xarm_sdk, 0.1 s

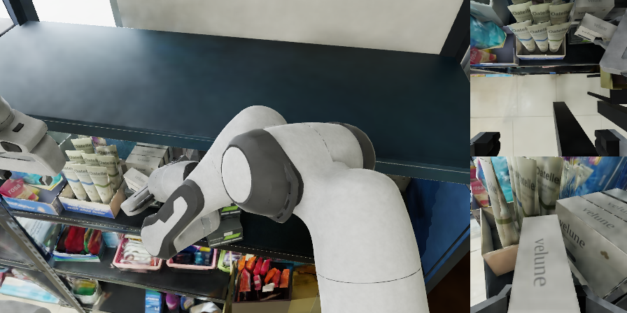R 479 233 100, 35 65 -67, 88 -47 0, 33. L 305 388 311, 2 -1 -100, 0 -100 1, 77. Camera -72 -110 837, 69 12 -71, 18 -98 0
right.set_servo_cartesian([479.5, 232.9, 99.8, 179.6, -47.7, 62.1])
right.set_gripper_position(364)
left.set_servo_cartesian([304.9, 388.4, 311.3, 179.7, -1.2, 0.1])
left.set_gripper_position(843)

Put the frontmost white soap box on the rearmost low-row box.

right.set_servo_cartesian([479.4, 233.1, 99.5, 179.7, -47.7, 62.1])
right.set_gripper_position(243)
left.set_servo_cartesian([305.0, 388.7, 311.4, 179.7, -1.2, 0.0])
